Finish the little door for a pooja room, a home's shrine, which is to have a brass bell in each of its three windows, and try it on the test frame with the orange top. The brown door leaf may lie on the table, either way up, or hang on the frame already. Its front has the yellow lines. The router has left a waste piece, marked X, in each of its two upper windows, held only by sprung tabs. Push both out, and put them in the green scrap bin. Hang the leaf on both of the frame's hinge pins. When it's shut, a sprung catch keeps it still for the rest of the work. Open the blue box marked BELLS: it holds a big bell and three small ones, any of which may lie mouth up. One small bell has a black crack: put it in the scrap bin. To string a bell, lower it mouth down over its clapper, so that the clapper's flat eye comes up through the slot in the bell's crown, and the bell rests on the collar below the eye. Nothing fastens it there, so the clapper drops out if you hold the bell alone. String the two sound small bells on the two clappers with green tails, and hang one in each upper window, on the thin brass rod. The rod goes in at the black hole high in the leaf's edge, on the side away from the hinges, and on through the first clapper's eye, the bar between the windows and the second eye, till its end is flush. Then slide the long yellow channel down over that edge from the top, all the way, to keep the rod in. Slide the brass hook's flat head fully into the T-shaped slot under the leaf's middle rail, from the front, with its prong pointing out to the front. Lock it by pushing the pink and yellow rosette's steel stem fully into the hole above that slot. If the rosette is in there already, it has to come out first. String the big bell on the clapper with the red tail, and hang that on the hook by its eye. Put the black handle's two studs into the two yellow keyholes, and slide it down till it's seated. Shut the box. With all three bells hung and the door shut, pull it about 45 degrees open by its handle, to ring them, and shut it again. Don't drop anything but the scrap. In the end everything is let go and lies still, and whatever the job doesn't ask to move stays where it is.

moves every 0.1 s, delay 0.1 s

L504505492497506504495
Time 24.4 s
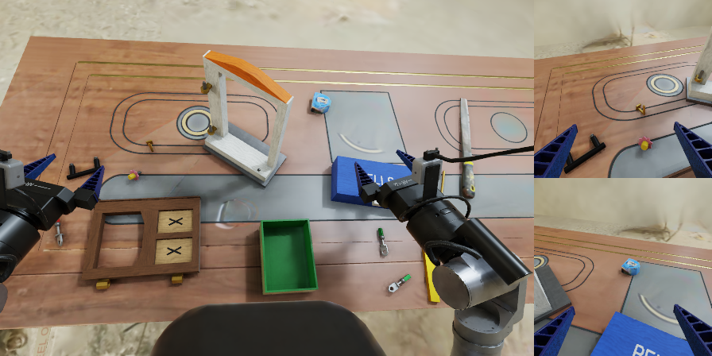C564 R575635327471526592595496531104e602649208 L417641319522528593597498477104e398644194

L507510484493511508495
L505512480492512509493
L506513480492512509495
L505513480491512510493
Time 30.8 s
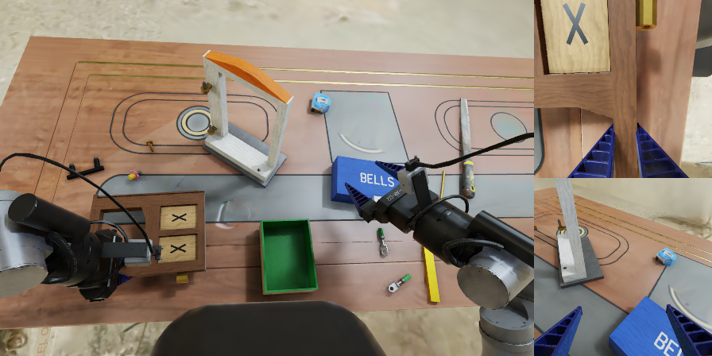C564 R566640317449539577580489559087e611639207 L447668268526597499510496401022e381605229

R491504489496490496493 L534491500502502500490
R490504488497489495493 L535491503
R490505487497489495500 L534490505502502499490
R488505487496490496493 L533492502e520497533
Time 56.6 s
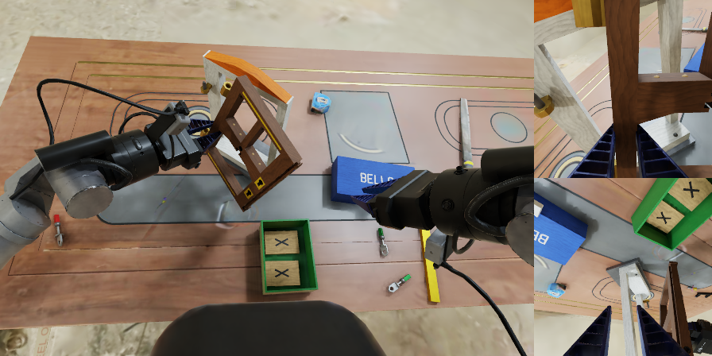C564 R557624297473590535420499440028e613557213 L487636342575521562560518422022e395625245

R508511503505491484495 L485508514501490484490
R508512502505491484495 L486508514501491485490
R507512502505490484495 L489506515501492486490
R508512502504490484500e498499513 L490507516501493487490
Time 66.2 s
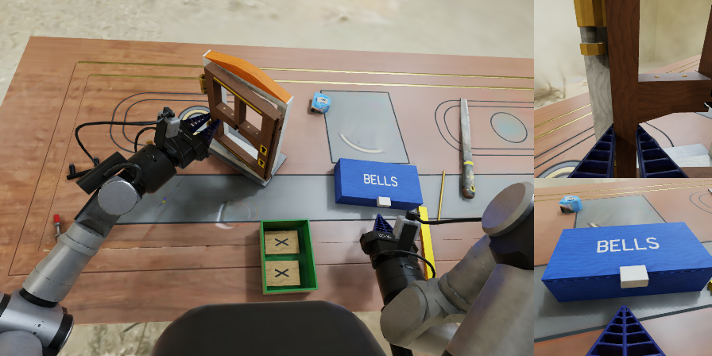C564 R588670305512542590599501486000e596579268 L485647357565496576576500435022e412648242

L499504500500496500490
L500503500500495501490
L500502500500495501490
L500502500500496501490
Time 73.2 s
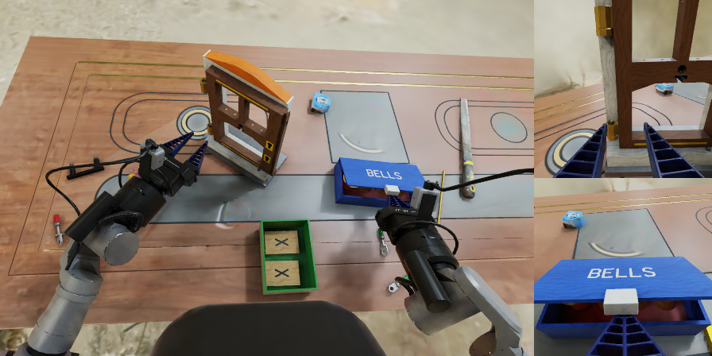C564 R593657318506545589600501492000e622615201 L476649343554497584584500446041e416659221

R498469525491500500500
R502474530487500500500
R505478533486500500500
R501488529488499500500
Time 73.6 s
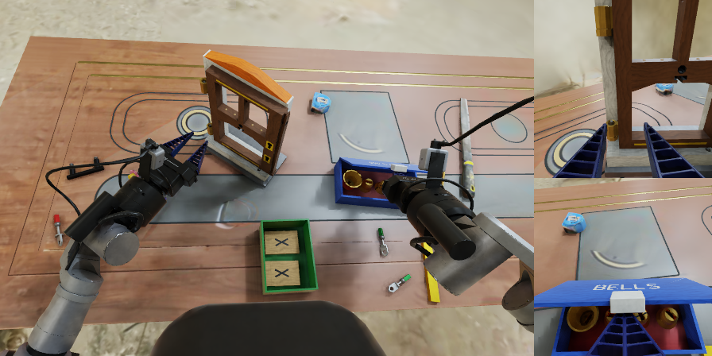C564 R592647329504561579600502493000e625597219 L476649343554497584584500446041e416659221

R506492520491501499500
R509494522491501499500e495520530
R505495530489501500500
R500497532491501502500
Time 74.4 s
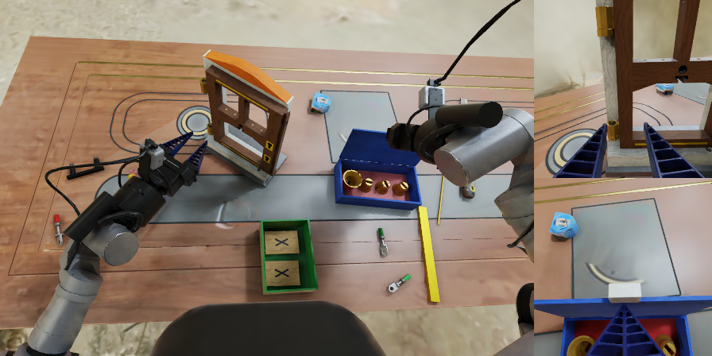C564 R594643346505576565600501492000e618599245 L475649343554497584584500446041e416659221

R499516479497500500523
R498518473497499500540
R497517471497499500529
R498517472497500500540
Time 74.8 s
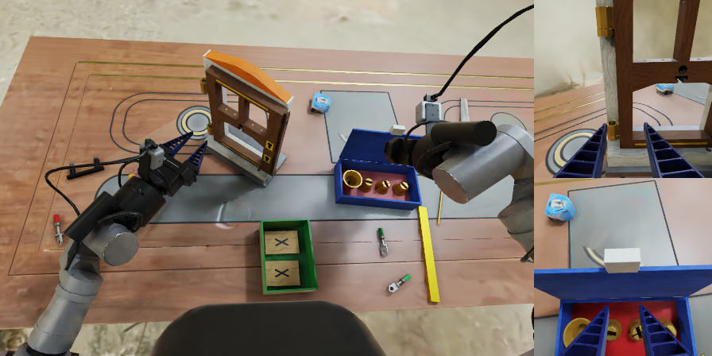C564 R594649338504579562600501492040e621597240 L475649343554497584584500446041e416659221

R497514477498499500530
R498511482498499500517
R499506489
R499505491499500500527
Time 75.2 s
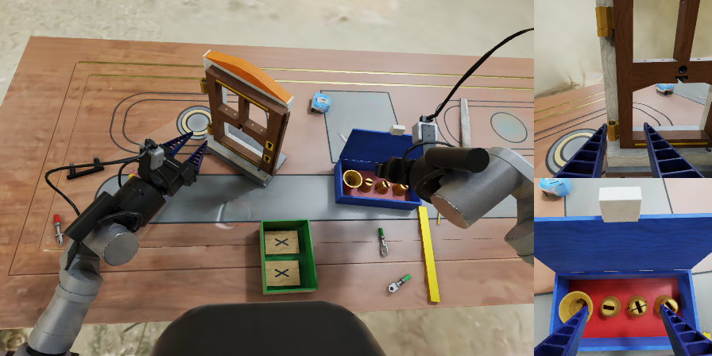C564 R594655329504581559600500493076e623593234 L475649343554497584584500446041e416659221

R498505491499500500527e502500495
R498506491499500500515e501500495
R499504493
R500503493
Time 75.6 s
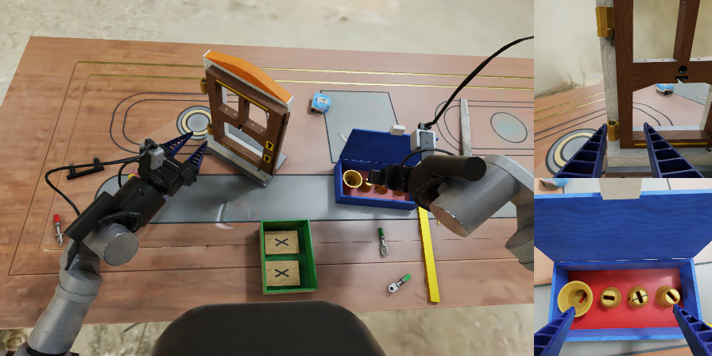C564 R593657326504581558600501492102e623592232 L475649343554497584584500446041e416659221

R500503494
R499504494499499499500
R499504494
R500502496
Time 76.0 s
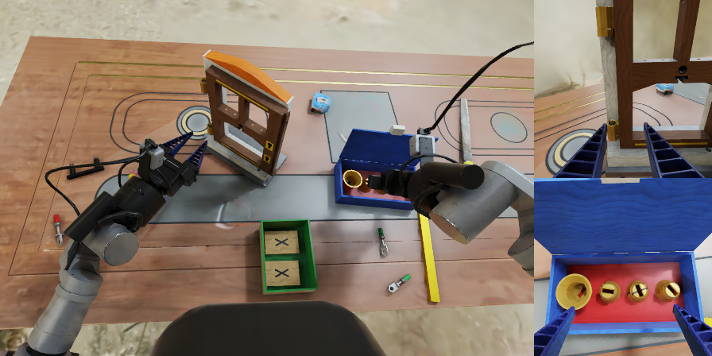C564 R593658323504582558600500493102e624590230 L475649343554497584584500446041e416659221

hold
hold
hold
hold
R502504501498493500488
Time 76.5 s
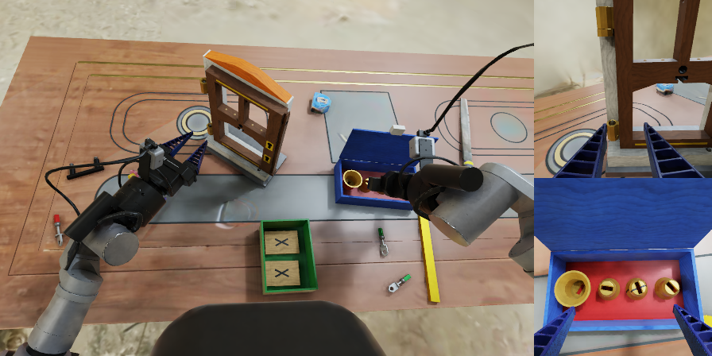C564 R593658323504582557600500493102e624589230 L475649343554497584584500446041e416659221

R506508502496486499488
R512510503496485499480
R511510503496485499486
R511510502496486499479
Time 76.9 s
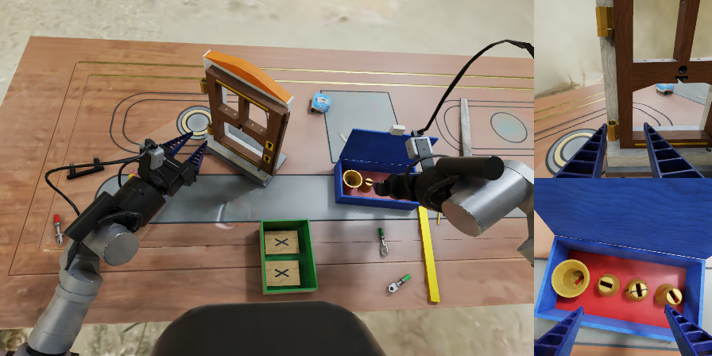C564 R595661324492585552599498517079e624590230 L475649343554497584584500446041e416659221

R510512501495485500486
R508509500496492500492
R507508500497494500486
R505509500497490499486
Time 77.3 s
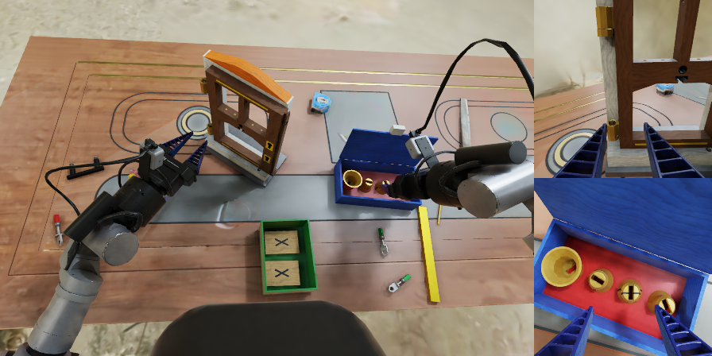C564 R598664324485587547595499532062e624594231 L475649343554497584584500446041e416659221

R507510499496491499493
R504506499498495500500
R504506499498496500487
R504508499497493500487
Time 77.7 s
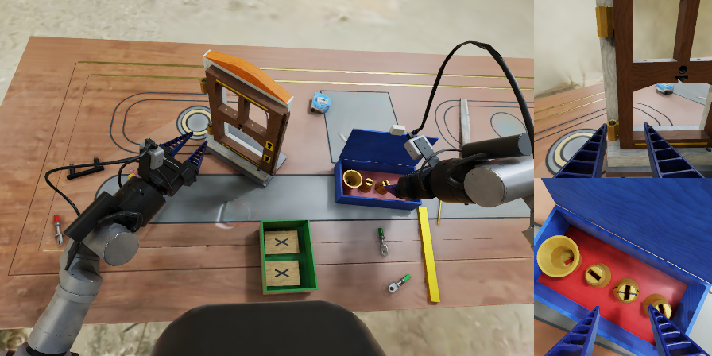C564 R600666325480588543590499544047e623598234 L475649343554497584584500446041e416659221

R505508499497492500492
R505507499497493500500
R503505499498496500500
R500504499
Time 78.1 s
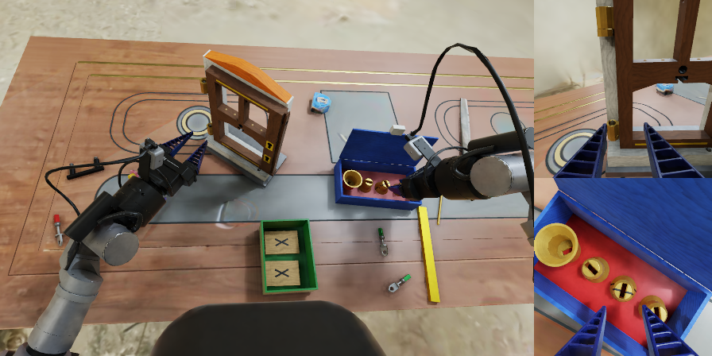C564 R601667325477589538585500553039e622600236 L475649343554497584584500446041e416659221

R500504498
R500504498
R500504498
R500503498
R500503498
R500502498
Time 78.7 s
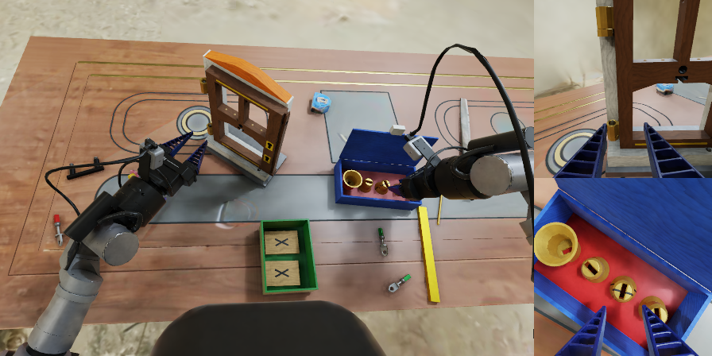C564 R601668325476589538585500553039e622601236 L475649343554497584584500446041e416659221

R500502498
R500502498
R500502498
R500502498
R500502499
R500502499
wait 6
R498507503499500499500
R497513505
R496513505
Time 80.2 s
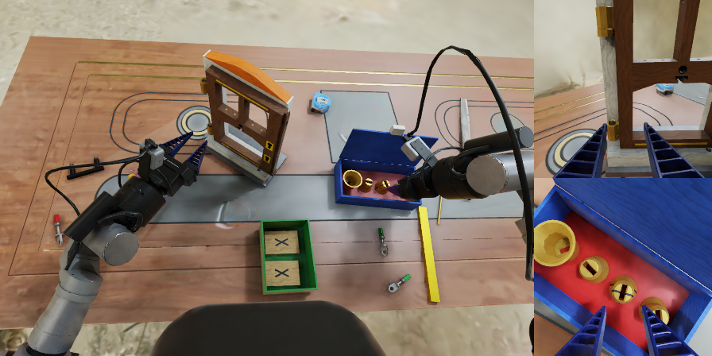C564 R600671326477590537585500553039e621602237 L475649343554497584584500446041e416659221

R499508504
R498506504
R499506504
R498506504
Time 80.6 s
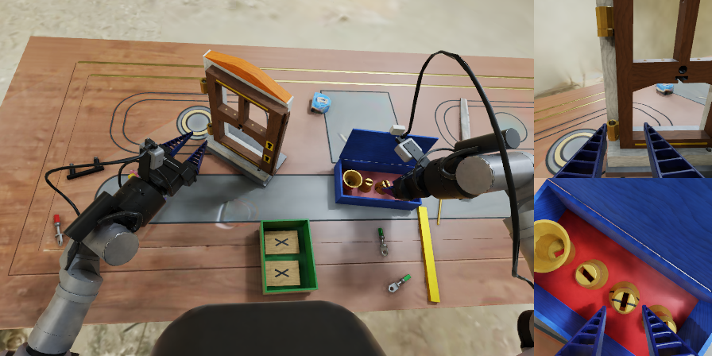C564 R599674327477590536585500553039e620605239 L475649343554497584584500446041e416659221

R499506504
R499506504
R499506503
R499504503
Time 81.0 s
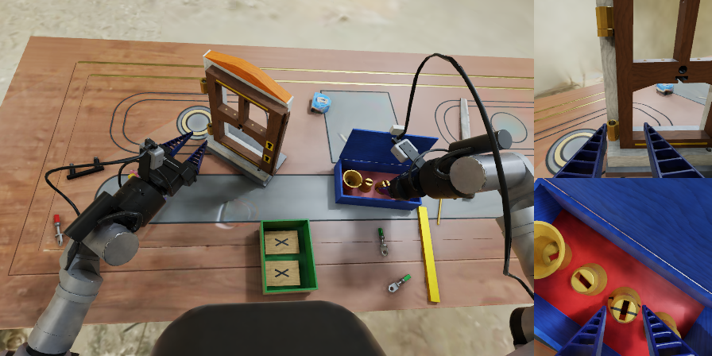C564 R599677328477590536585500553039e620607240 L475649343554497584584500446041e416659221

R500501502500501500461
R500500501500501500461
R500500500500500500474
R500500500500500500474
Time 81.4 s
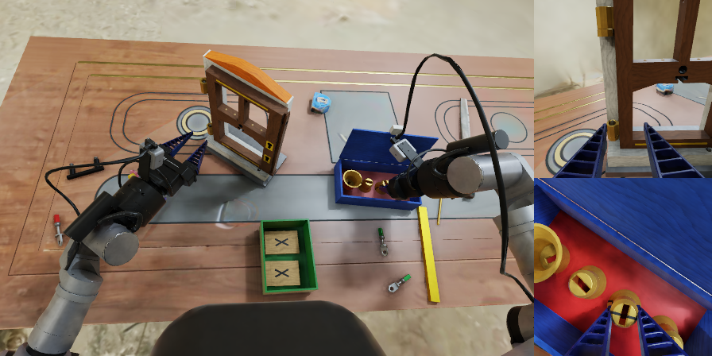C564 R599677328477590537585500552027e620607240 L475649343554497584584500446041e416659221

R500500500500500500474
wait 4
R500485497
R500470494
R495463493502498500490
R490466491502497501490
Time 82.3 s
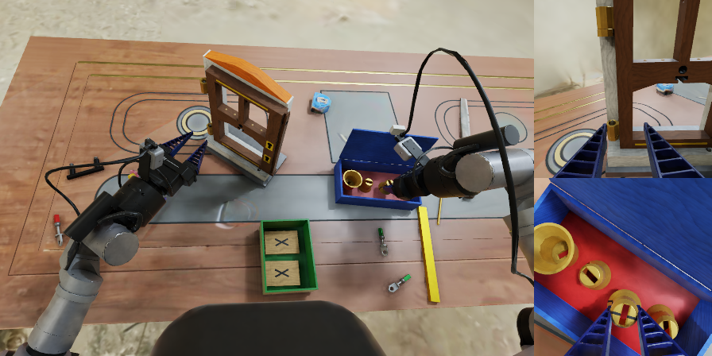C564 R598669326477590536585500553027e621603239 L475649343554497584584500446041e416659221

R480478486501493502490
R472488484502490502490
R468493482503489503490
R479493489502493502490
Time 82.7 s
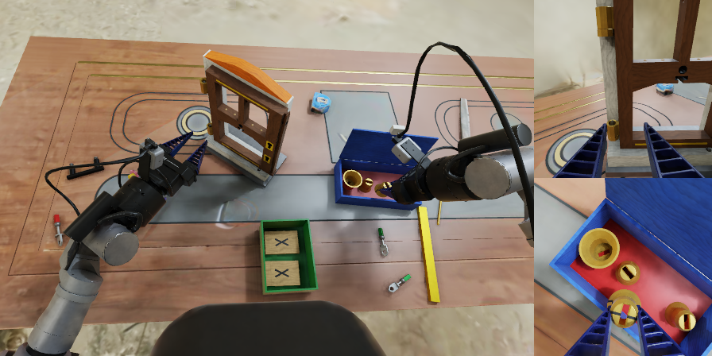C564 R588663319470589534578503563027e623597234 L475649343554497584584500446041e416659221

R479493489502493502490
R473492485503490502490
R469492482503488502490
R478493489502492502490e501503495
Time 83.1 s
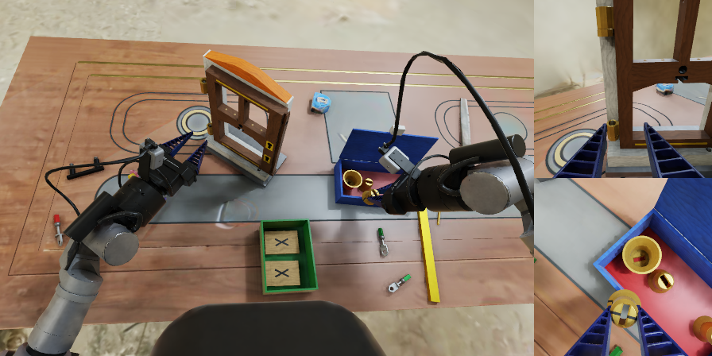C564 R578662312463587532569503572027e624595231 L475649343554497584584500446041e416659221

R478493489502493502490e501505496
R473492485502491503490
R468492482502489503490
R479493489502493502490
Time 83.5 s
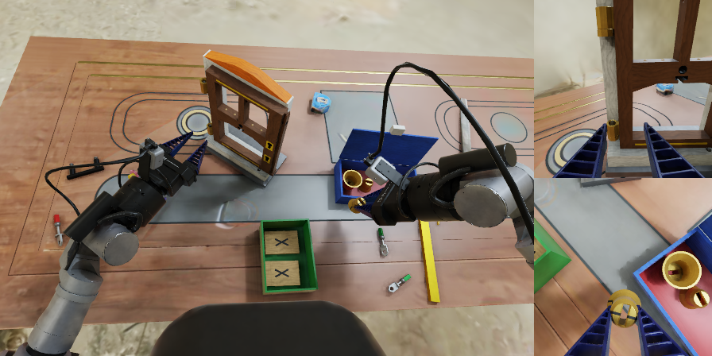C564 R568660306456586528560504580027e624596229 L475649343554497584584500446041e416659221

R478493489503492502490
R473492485503490502490
R467491482503489503490
R478493489502493502490
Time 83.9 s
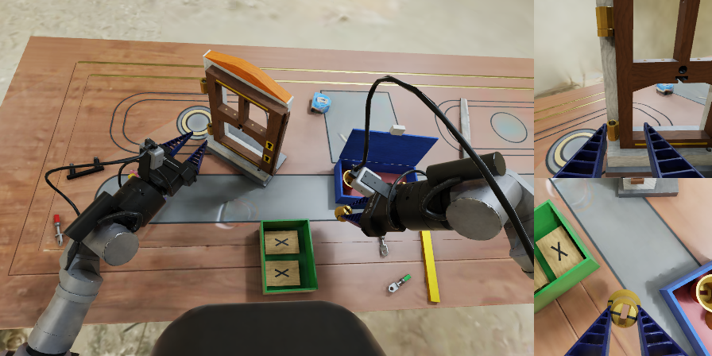C564 R559658301452584525551504586027e624596229 L475649343554497584584500446041e416659221

R478494488502493502490
R472493484502490503490
R467492481502488504490
R479495487501493502490
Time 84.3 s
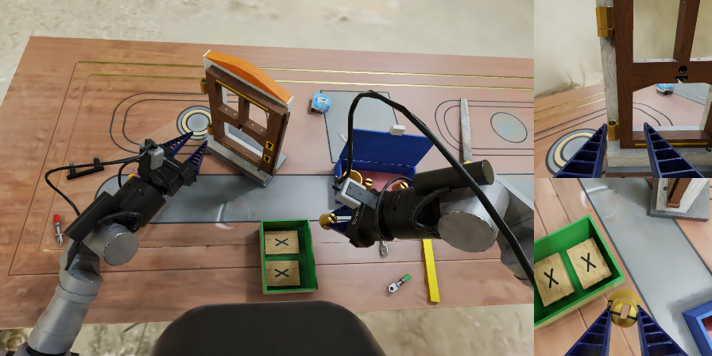C564 R549656295446581520539503592027e624598230 L475649343554497584584500446041e416659221

R479497486501493502490
R472496483502490502490e497512508
R468494480502488503490
R479495486501492502490
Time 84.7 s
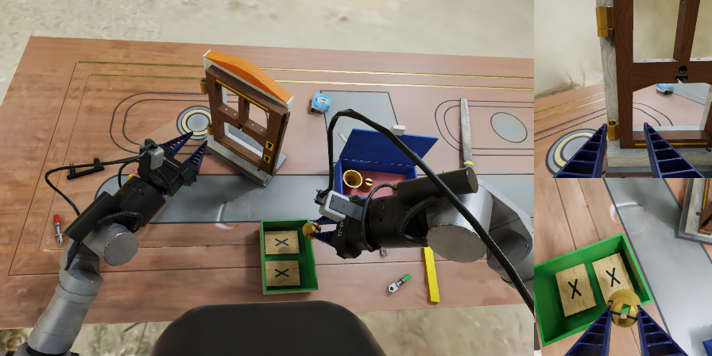C564 R539654289441579515527503596027e623601232 L475649343554497584584500446041e416659221

R480501486501493502490
R476505485502492502490
R477505485501492502490
R488509492501496501490
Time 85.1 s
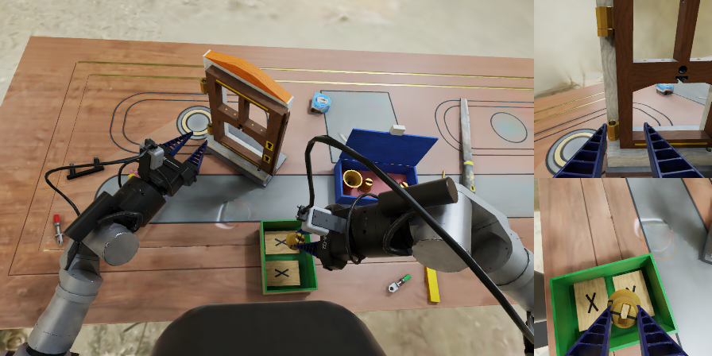C564 R529655282437577509515501599027e622606235 L475649343554497584584500446041e416659221

R496514498
R498514498
R498511498
R499509499
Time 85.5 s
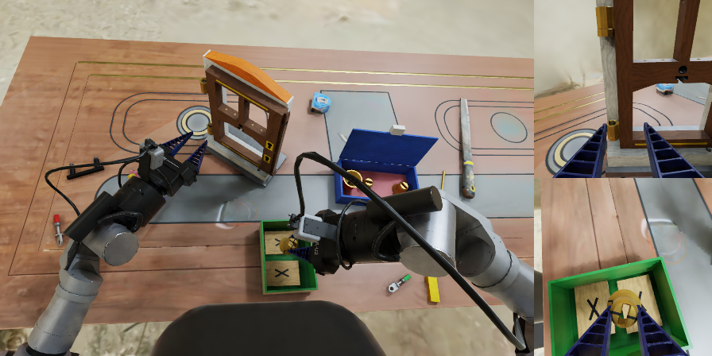C564 R528659282437577509515501599027e621608236 L475649343554497584584500446041e416659221

R499508499
R499507499
R499507499
R499507500
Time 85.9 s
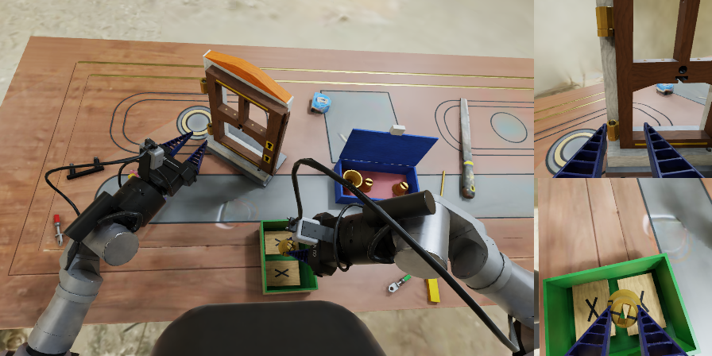C564 R528663281437577509514501599027e621610236 L475649343554497584584500446041e416659221

R499505500
R499502500500499500516
R500500500500499500516
R500500500500500500513
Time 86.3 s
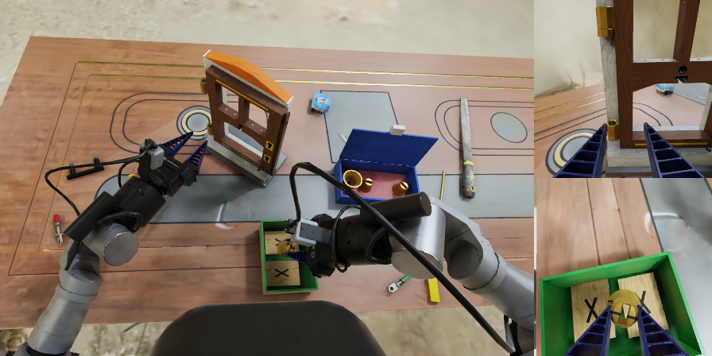C564 R527664281437577508513501599040e621611236 L475649343554497584584500446041e416659221

hold
hold
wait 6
R502479501500502500500
R505459501499503500500
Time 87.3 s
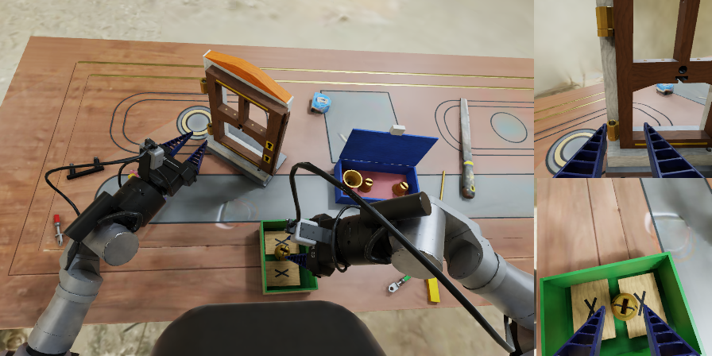C564 R528663281437577508514502599041e621610235 L475649343554497584584500446041e416659221

R512467504501507499500
R519487504500511498500
R523501501497514497500
R526505502497517497500
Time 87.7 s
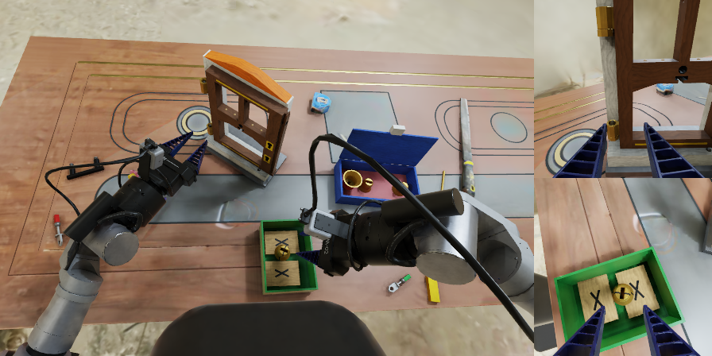C564 R535655281441579515530504595041e624600230 L475649343554497584584500446041e416659221

R529507504498517497500
R530507505497517497500e504503478
R531506507497518497500
R531506507497518497500
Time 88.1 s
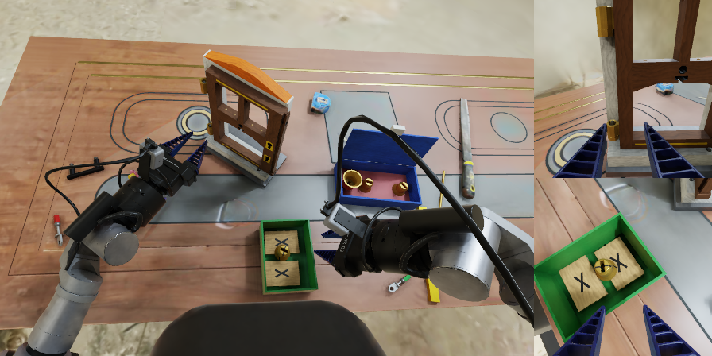C564 R546658283449582524551507586041e626597222 L475649343554497584584500446041e416659221

R531507507497517496500
R532507506497517496500
R531507505497518497500
R531507504497518497500
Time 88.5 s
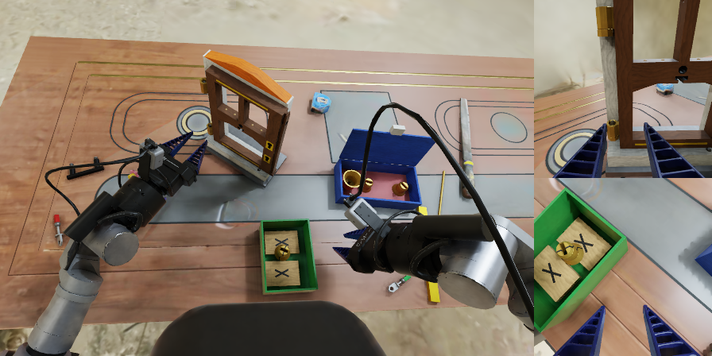C564 R560662285462587532574508567041e626601215 L475649343554497584584500446041e416659221

R530507502497518497500
R530507502498518497500
R529507501497517496500
R528507499497517496500
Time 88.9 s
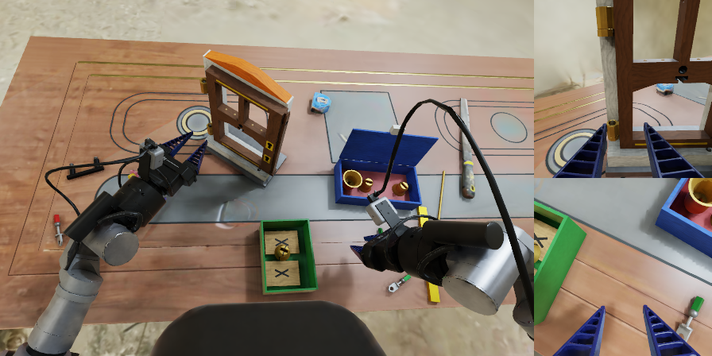C564 R572666285475590536589507545041e626602210 L475649343554497584584500446041e416659221

R528507499497518496496
R527507497497518497500
R524506496497516497500
R521505497498514497500
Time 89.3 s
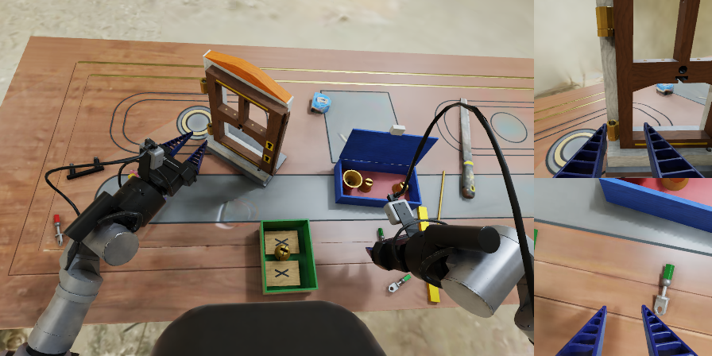C564 R583669284489593536598504520038e626602208 L475649343554497584584500446041e416659221

R516503498499511498500
R513503499499508498500
R511502500499507498500
R510502500498506499500
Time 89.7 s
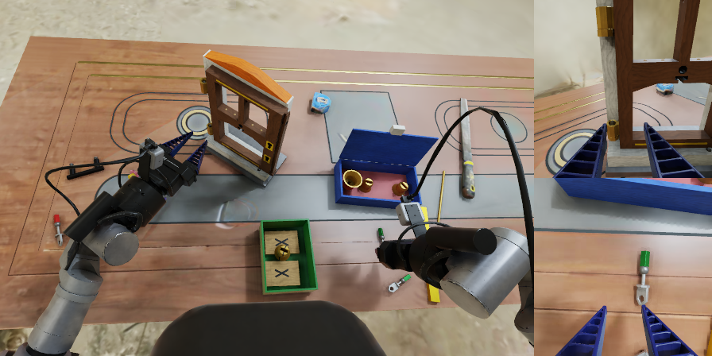C564 R588670283497593536600501507038e626602208 L475649343554497584584500446041e416659221

R508503499498505499500
R508502500499505499500
R508502499499504499500
R508502499499504499500
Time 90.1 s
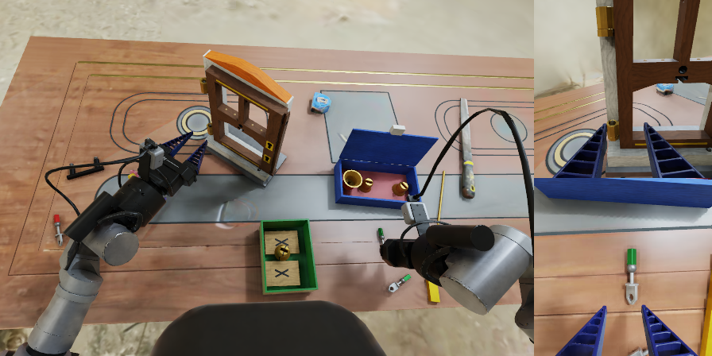C564 R591671283499594534600500501038e626601208 L475649343554497584584500446041e416659221

R506502500499503500500
R503502499
hold
hold
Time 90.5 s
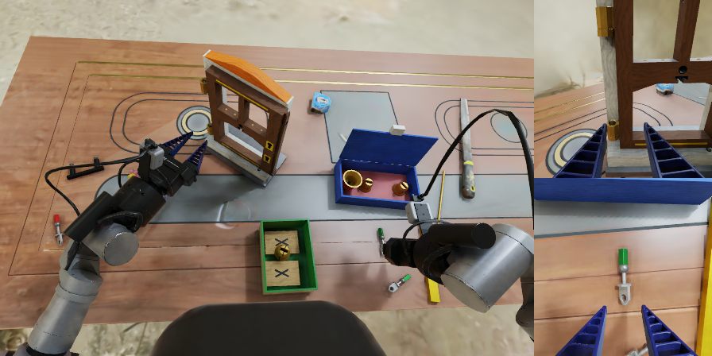C564 R593672283501594534600500498038e626601208 L475649343554497584584500446041e416659221

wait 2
R500507501500501500500
R500513503
R500513503500502500500
R501510503
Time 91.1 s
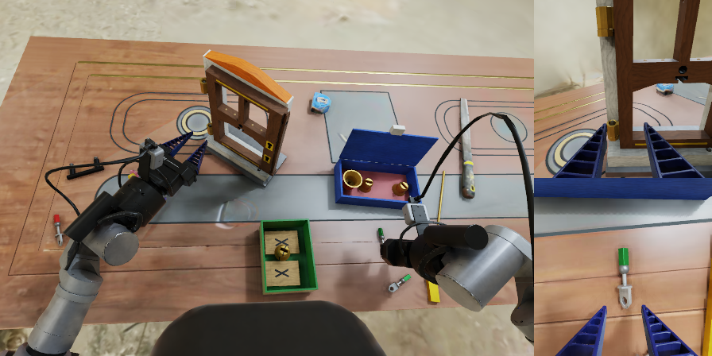C564 R593675283501594533600500496038e626602209 L475649343554497584584500446041e416659221

R501507502
R501506502
R500506503
R500507503
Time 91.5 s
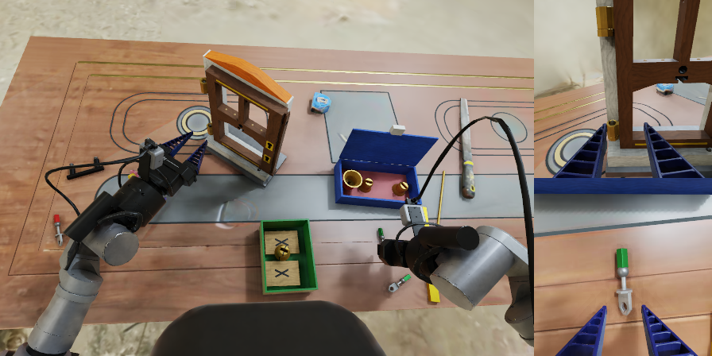C564 R593678284501594533600500495038e626602210 L475649343554497584584500446041e416659221

R501507503
R501505502
R501502502500500500462
R500500502500500500462
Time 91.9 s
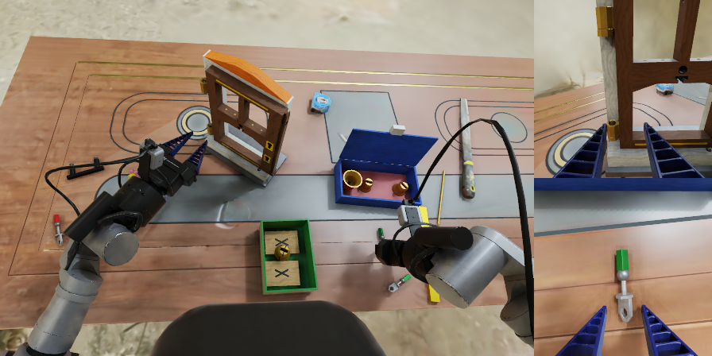C564 R593681285501594533600500495030e626602210 L475649343554497584584500446041e416659221

R500500501500500500477
R500500500500500501487
R500500501501501501487
R500500501501501500487
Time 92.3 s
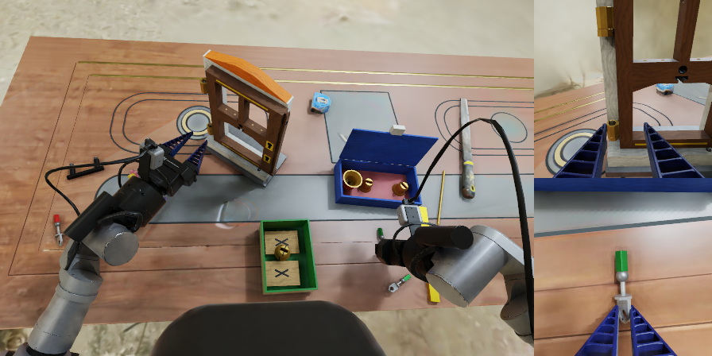C564 R593681285501594533600500496014e626602211 L475649343554497584584500446041e416659221

hold
hold
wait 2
R500500500500500500514
hold
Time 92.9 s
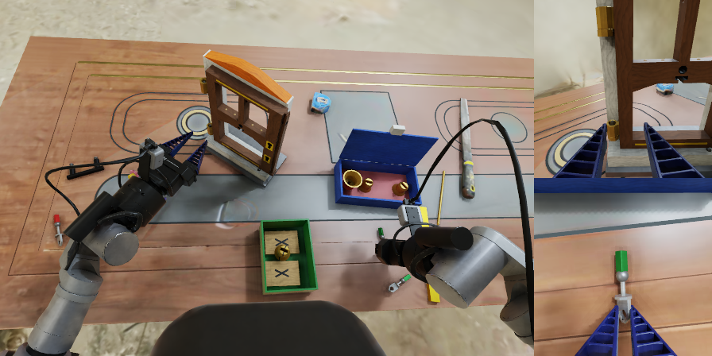C564 R593681285501594534600500495014e626602210 L475649343554497584584500446041e416659221

hold
R500499500500500500490
R500499500500500500489
R500500500500500500493
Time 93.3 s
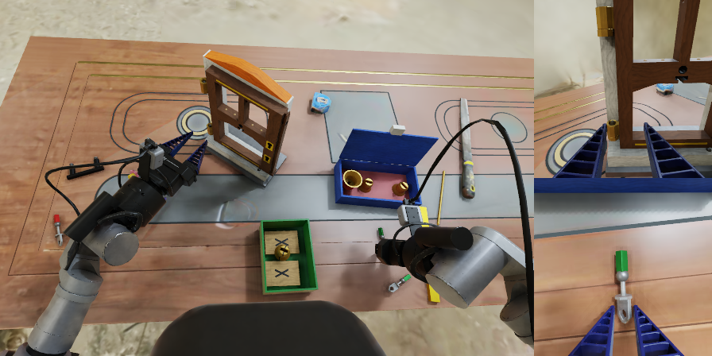C564 R593681285501594534600500495019e626602210 L475649343554497584584500446041e416659221

hold
hold
hold
R500499500500500507500
R499499500500501514500
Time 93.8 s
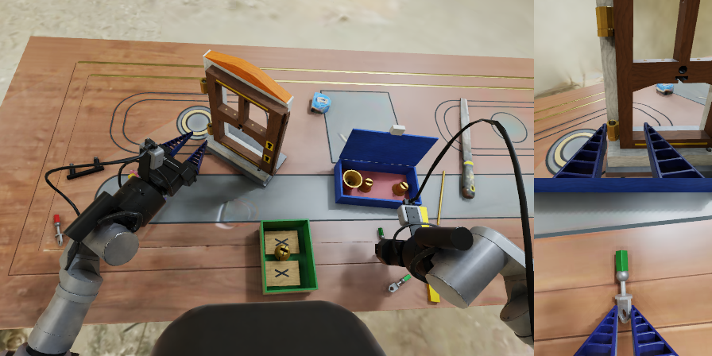C564 R592681284497595532600505497015e625604208 L475649343554497584584500446041e416659221

R504498504501504517500
R504498504501503518500
R505497504501503518500
R504498503501504517500
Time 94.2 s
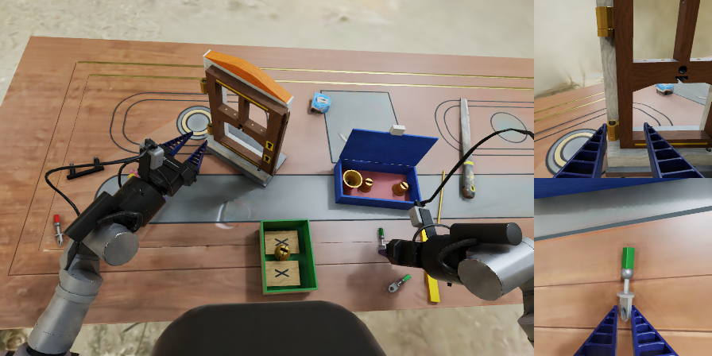C564 R591681284473590533595531495015e624610201 L475649343554497584584500446041e416659221

R504498503501504517500
R504499502501503517500
R504499502500502510485
R504500502500501503485
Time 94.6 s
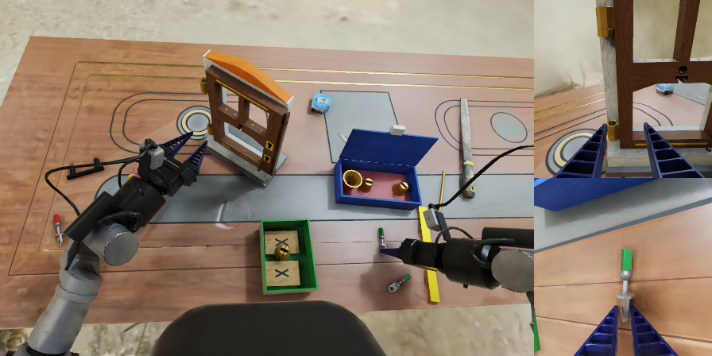C564 R592681285456583535587549492010e622615199 L475649343554497584584500446041e416659221

hold
hold
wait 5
R499490500 L511497489504503501500
R498481500499500500496 L522495479508506503500
